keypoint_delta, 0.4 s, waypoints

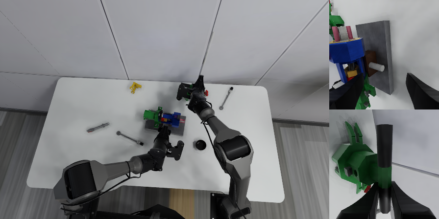R 162 854 469, 17 70 69, 17 -71 68, 18. L -9 873 223, 11 80 58, -25 59 -77, 70. Camera 958, -1 92 38, 100 1 0

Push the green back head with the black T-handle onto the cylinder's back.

R511450476499499500497527476 L501499500498504497500499504
